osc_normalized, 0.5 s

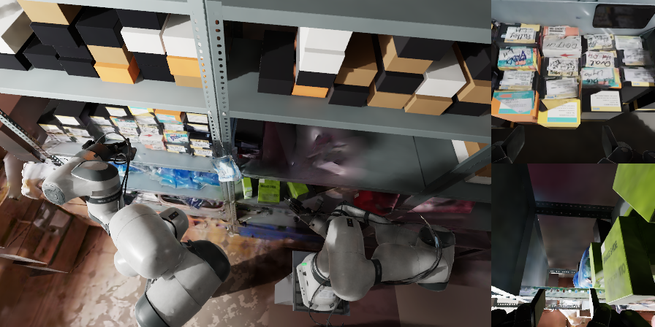R 358 -187 202, 61 79 -9, 1 -12 -99, 55. L 348 522 685, 85 0 -52, 0 100 0, 89. Camera -181 19 1520, 49 2 -87, 7 -100 2

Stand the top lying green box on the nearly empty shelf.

[0.028, -0.022, -0.323, 0.041, 0.058, 0.073, -0.22, 0.000, 0.000, 0.000, 0.000, 0.000, 0.000, -1.00]
